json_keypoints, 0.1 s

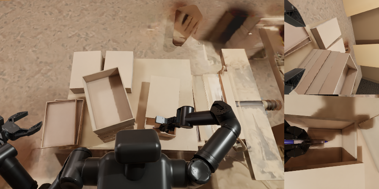R 306 -158 29, 4 33 -94, 99 -13 -1, 8. L 264 550 427, 71 -41 -57, -49 -87 2, 103. Camera 1 -33 1341, 40 2 -91, 2 -100 -1
{"right": {"points": [301.9, -197.3, 141.9, 292.6, -155.7, 28.9, 320.0, -159.3, 28.7]}, "left": {"points": [178.6, 599.0, 495.8, 233.6, 496.1, 428.2, 293.7, 603.5, 425.7]}}

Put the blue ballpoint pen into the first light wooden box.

{"right": {"points": [303.5, -195.5, 142.2, 298.5, -153.9, 29.3, 318.3, -156.5, 29.3]}}
